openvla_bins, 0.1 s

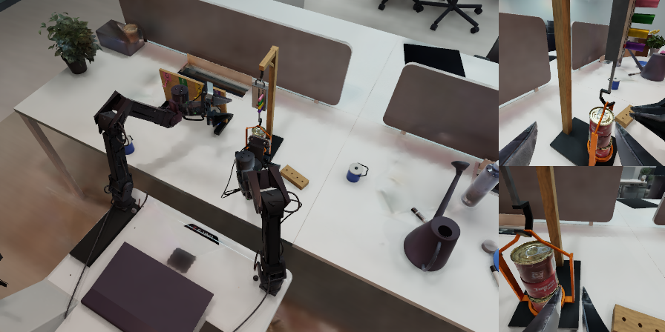R 59 -63 1375, 40 -57 72, 91 31 -26, 20. L -75 -217 1381, 99 -4 9, 9 77 -63, 74. Camera 1189, 0 -60 -80

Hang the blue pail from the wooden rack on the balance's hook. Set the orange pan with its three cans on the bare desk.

127 127 126 130 128 128 58 123 129 132 128 121 120 214
